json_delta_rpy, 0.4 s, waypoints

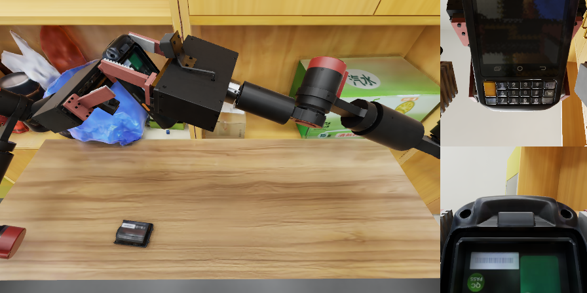R 412 136 411, 20 95 26, 97 -22 7, 68. L 419 167 366, -21 -87 44, 98 -20 7, 70. Base. Head 0 50. Camera 108 -2 559, 64 0 -77, 0 -100 0

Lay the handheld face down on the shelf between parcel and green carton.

{"right": {"position": {"x": 12.4, "y": -88.7, "z": 67.5}, "rotation": {"roll": -22.4, "pitch": -2.1, "yaw": -14.6}, "grip": 0.77}, "base": {"forward": 0.0, "left": 0.0, "turn_left": -0.1}}
